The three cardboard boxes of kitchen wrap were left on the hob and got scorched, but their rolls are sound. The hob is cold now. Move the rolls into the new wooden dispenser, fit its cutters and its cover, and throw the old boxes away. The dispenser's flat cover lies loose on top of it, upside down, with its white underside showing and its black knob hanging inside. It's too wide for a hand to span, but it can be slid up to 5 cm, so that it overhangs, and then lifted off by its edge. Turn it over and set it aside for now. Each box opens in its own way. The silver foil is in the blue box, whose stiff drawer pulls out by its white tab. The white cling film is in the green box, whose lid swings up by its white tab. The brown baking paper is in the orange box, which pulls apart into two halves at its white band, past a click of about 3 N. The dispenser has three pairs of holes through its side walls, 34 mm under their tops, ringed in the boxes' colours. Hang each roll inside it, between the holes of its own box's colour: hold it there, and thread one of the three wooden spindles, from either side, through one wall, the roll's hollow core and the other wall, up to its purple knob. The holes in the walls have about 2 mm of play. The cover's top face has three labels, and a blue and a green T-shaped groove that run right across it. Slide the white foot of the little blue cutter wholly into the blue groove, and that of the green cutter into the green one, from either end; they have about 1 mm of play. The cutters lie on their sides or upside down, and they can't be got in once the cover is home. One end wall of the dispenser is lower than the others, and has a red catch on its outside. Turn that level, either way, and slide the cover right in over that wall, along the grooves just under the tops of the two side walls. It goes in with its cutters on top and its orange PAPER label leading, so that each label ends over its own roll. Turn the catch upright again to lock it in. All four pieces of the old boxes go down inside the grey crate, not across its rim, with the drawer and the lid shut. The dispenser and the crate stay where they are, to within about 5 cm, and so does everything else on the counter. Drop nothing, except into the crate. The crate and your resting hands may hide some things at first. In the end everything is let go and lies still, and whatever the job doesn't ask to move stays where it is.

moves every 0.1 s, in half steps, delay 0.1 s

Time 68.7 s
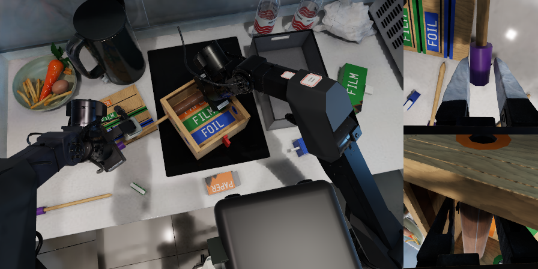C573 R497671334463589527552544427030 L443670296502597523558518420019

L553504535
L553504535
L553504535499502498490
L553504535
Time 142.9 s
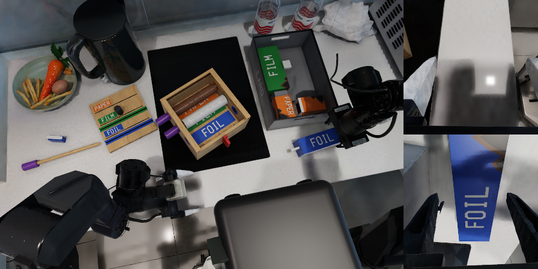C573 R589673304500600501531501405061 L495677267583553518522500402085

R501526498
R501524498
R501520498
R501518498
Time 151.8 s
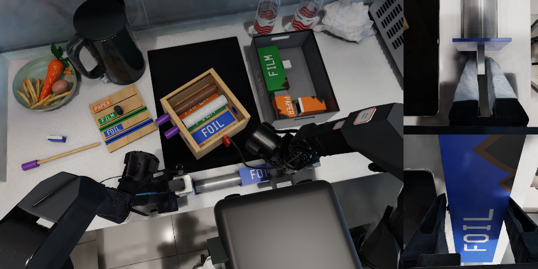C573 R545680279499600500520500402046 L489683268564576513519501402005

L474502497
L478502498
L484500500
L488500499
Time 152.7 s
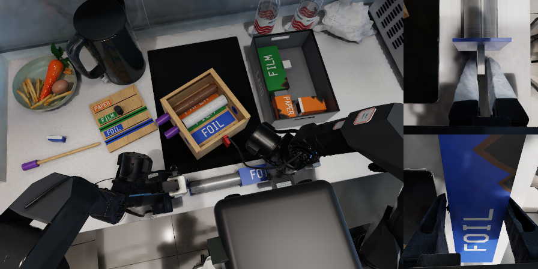C573 R545680279499600500520500402046 L486683268564576513520501402005

L496500501
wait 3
L496502501
L494502500
L494502498
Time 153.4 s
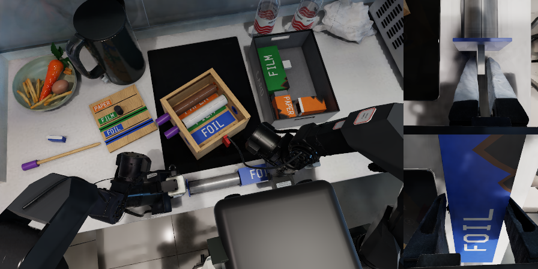C573 R545680280499600500520501402046 L485683268564576514520501402005

hold
R500500500498502499520 L498500499498500499520
R500500500498502499520 L500500500500500500520
R500500500500500500517 L502500501500500500514
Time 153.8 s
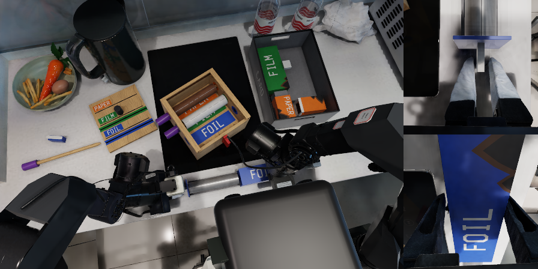C573 R546680279501600499520499402062 L484684267563577513521500402022

R495500503 L506498500
R496500501 L504498499
L504498501
hold
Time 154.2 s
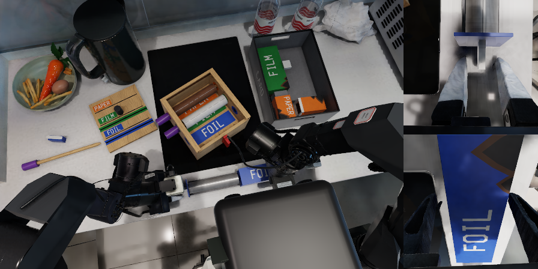C573 R545680279500600500520500402065 L484683267563577513521500402024

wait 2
R500486500 L483478495
R500472500 L463456492
R498464501 L441452505501498504500
R493460502 L429458516502496509500
R496466501 L437468518502494507500
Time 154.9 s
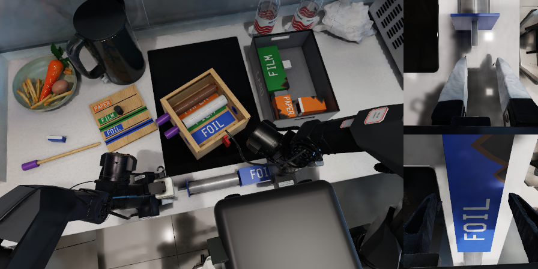C573 R545675279501600499520499402065 L475677266560579511519499402024

R482476499500500506500 L437474518500494508520
R468484496499500510500 L431478517497496512520
R462488494499500512500 L426480520498494514510
R453492491498498516488 L426480522498494514500
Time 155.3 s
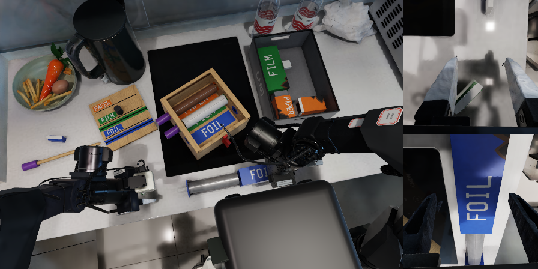C573 R541671279495600500519501402065 L463673268555583510521498402043

R442494491497498518488 L422482521498494514500
R437496487497498518492 L420482520498494514500
R459500491497498512500 L449488513497496510500
R458500487495498511500 L449490513497496510500
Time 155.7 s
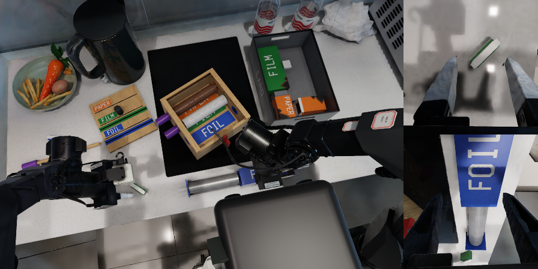C573 R530670277484599498520501402053 L450670271547588510524498403043

R444498483496498515500 L434490514497496512500
R433498480495498519500 L419488518498494516500
R456500486496498514500 L447494513497496510500
R473512491498498508500 L449496511497496510500
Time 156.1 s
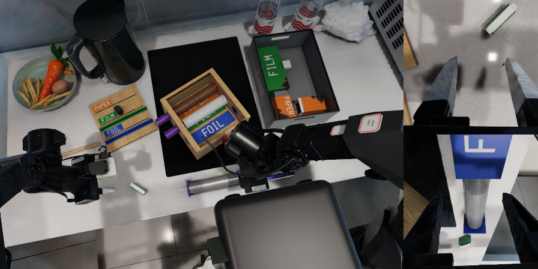C573 R520669275474596496520501402053 L438667273540591510525499403043

R478522490496498507500 L435498512495496511500
R476530487496498507500 L419498516496494515500
R489522489 L446500510497496510500
R498510491 L448502509497496510500
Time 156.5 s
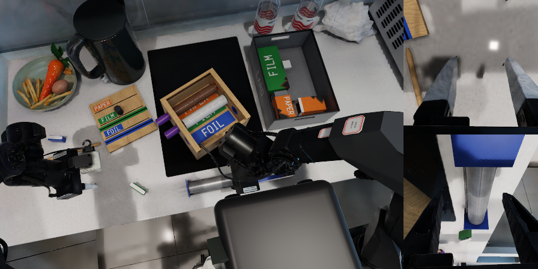C573 R516673274469595495520501402053 L427667275533594508527499404043

R500502494 L435504510495496511500
R501502496 L420506514496494515500
L446506508497496510500
L448508509495496509500
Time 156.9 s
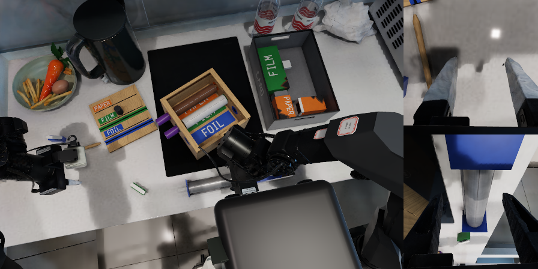C573 R516673274469595494520501402053 L416667277525597507528500404043

L433508509495496511500
L420512514496496514500
L447510506495496509500
L448514507495496509500
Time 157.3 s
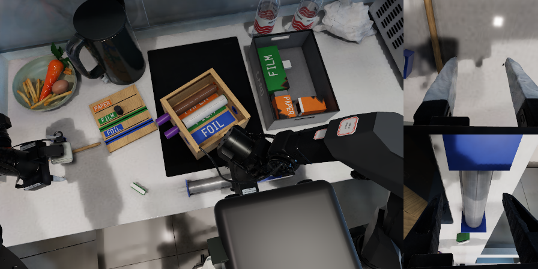C573 R516674273469595494520500402053 L404669279517598505530500405043

L436514508495498511500
L420518512496496514500
L447514506497496510500
L449516505495496509500
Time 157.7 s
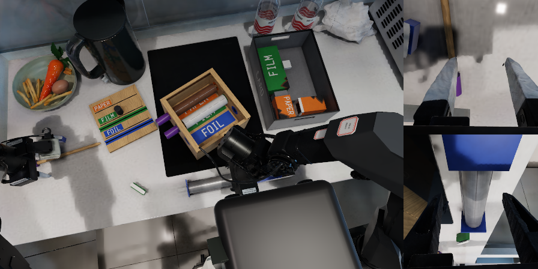C573 R516674273470595494520500402053 L393671281510599503532500405043

L442514507495498509500
L437514510497496510500
L448516503495496509500
L467510501497498505500
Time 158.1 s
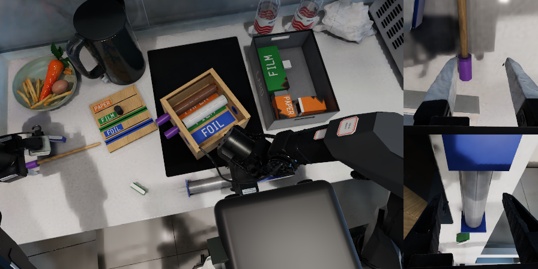C573 R516674273469595494520500402053 L383673283503600501533500405043

L473508501499498504500
L473506501498498506500
L473506501
L477506500
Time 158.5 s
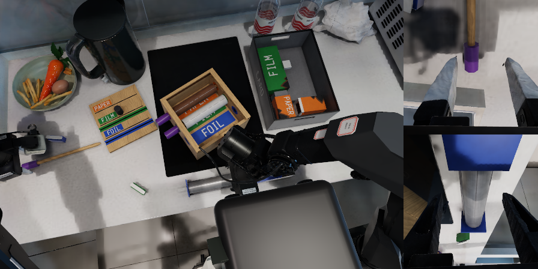C573 R516674273469595494520500402053 L379674284500600501533501406043

L480506499497498503500
L480506499
L481504501499498504500
L482504499
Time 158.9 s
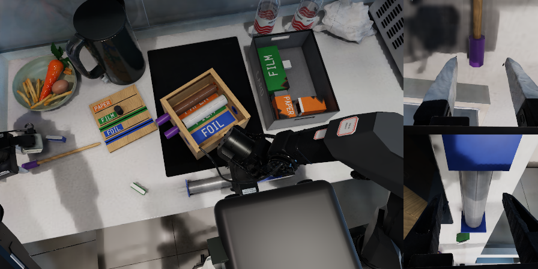C573 R516674273469595494520500402053 L376674285498600500534500406043

L486504496
L490502497
L495502497
L495500497
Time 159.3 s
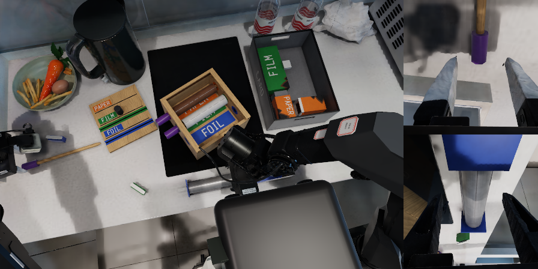C573 R516674273469595494520500402053 L375675285498600500534501406043

L495500497
L495500497
L497500497
hold
hold
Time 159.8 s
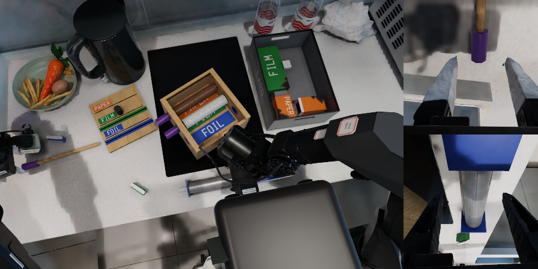C573 R516674273469595494520500402053 L374675285498600500534501406043

hold
R496514499 L498522499
R492524498 L498540499
R495526497 L501544498
R495526497 L503540495
R494522498 L502532499
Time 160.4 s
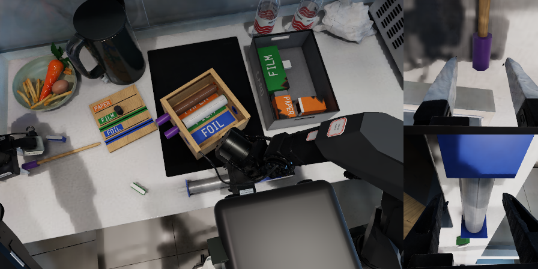C573 R514677273469595494520501402053 L373681285497600500534501406043

R496520499 L502528499
R499516498 L502524499
R498510499 L504516499
R498512499 L504508501498500499460
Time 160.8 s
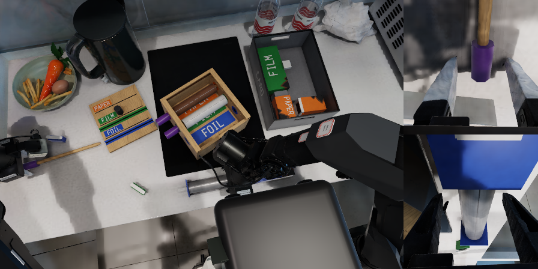C573 R514680273469595494520500402053 L373685284497600500534501406043

R496514499 L504504501500500500460
R496518499 L503504503500500500471
R499518498 L503500503500500500481
R501512498501500498460 L503500503500500500481
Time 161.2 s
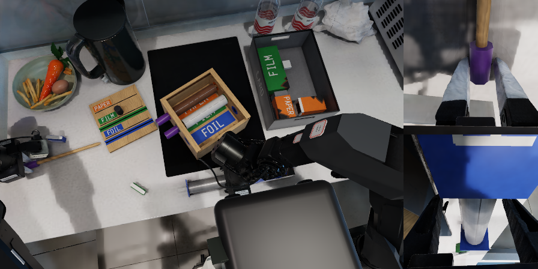C573 R513683273469595494520501402053 L373686284497600499534500406020

R500504500501500498460 L506502502500500500481
R500502500500500500462 L504502501
R500502500500500500471
R499500502500500500471
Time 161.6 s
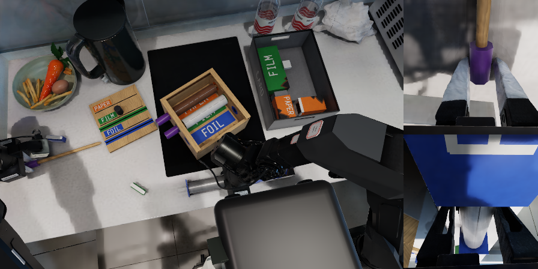C573 R513683273469595494520500402030 L373686284497600500534501406020

R499500502500500500471
R499500502
R502502501
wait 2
R498486499 L508474500
R498472499 L516446502
R502468501 L540446505501498498490
R495466503 L558454509504494501490
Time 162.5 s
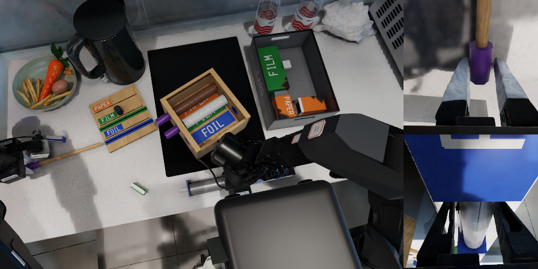C573 R514681272471595493521499402030 L377680284498600499536499407020

R493468504 L573466505502496501490
R495478503 L549480501
R497474503 L547482496502498501490
R497466503 L554484490502494501490
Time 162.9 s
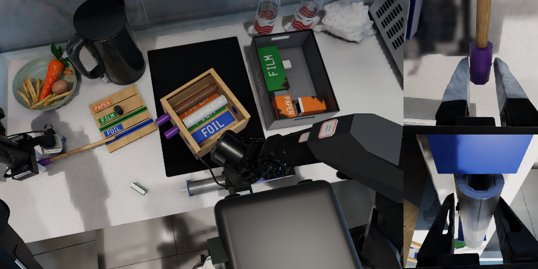C573 R514677272471595492521499402030 L388677284499600499540499408020

R495458505 L572482486501496498490
R494468507 L547482494
R496468515503498503490 L545484487502498501490
R497460526504494501490 L553486479502494501490
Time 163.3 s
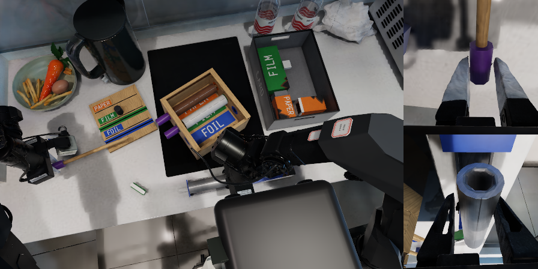C573 R513672272471595492522499402030 L399675281500600498543499410020

R493450533505494503490 L572484472500496500490
R493462527503500505490 L545484485
R496458532503496505490 L543486480502498501490
R498450539503490503490 L548490469502494501490
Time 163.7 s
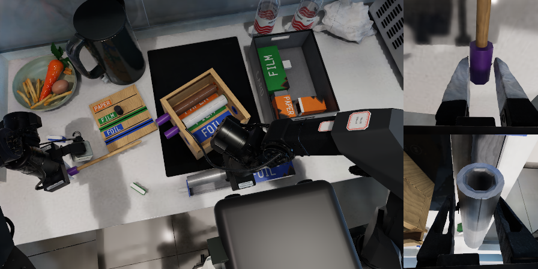C573 R513665277471595492527500404030 L409674277500600498546498411020

R494438552507492506490 L563488457502496499490
R492456537505496505490 L540488475
R495462536505496505490 L538488475504498501490
R497462543505490503490 L548490467504494501490
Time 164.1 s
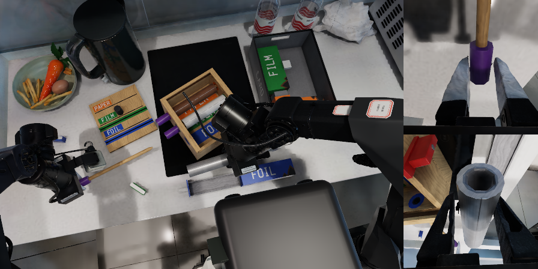C573 R513657284470595493533504406030 L419673270500600499550499413020

R496456555505490503490 L562490454502494501490
R494470538503496505490 L538490473
R494480544505494505490 L545490495507498504490
R498486555505486503490 L560490510511492507490
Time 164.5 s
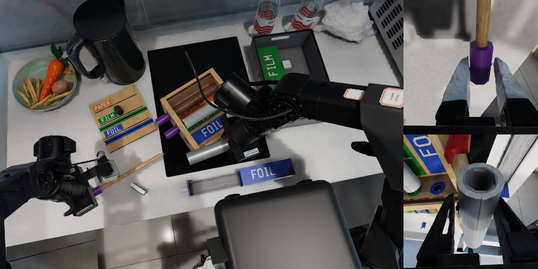C573 R512651292469595493540507409030 L428672264499600499555500416019

R496484563505488503490 L570490510511496505490
R496496563505490503490 L554492514509500505490
R494506561507488504490 L541494515508500502490
R498510555505490503490 L533494515506500502490
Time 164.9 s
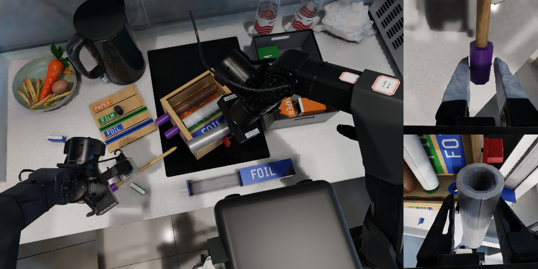C573 R511651303468594494550512414030 L439671266496600505557506418020

R499508543503494503490 L527494515506500502490
R499504529 L518496511
R498502522501496502490 L508498508
R499502520501494502490 L502498509
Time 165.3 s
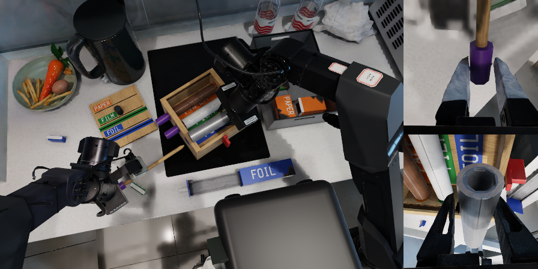C573 R511653309467594494554513417030 L443671267495600506557508418020

R498502522 L500498508
R499502518502498501490 L500498506
R500502516503496503490 L500496506
R500502516 L498496506
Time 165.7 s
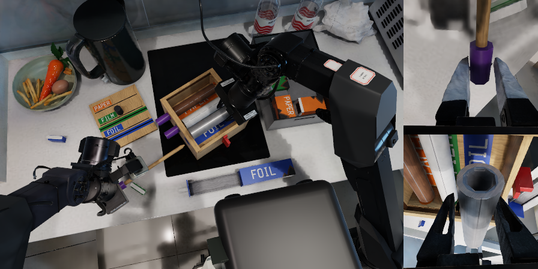C573 R511655312467594493556514418030 L443671267495600507557508418020

R500502516501498502490 L499498504
R499500512
R500498506
R499496504
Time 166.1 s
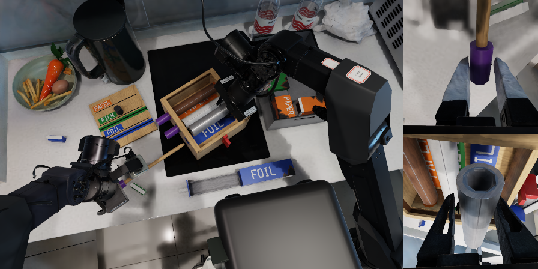C573 R511656315467594493557514419030 L443670268495600507557509418020

R499494502
R499494502
R501494502
R499494502
R499494502
R500496500
hold
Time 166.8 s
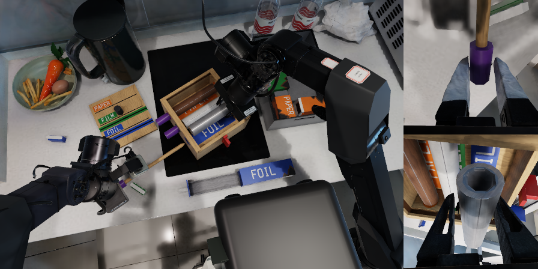C573 R511655315466594494557515419030 L443670268495600507557509418020

hold
hold
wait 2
R500512500
R500524500496500499490
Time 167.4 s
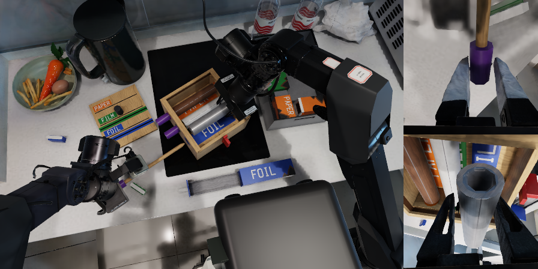C573 R510655315466594494557516419030 L443670268495600507557509418020

R501536498493500496490
R502544501493500494490
R502534501495500497490
R502528501495500497490
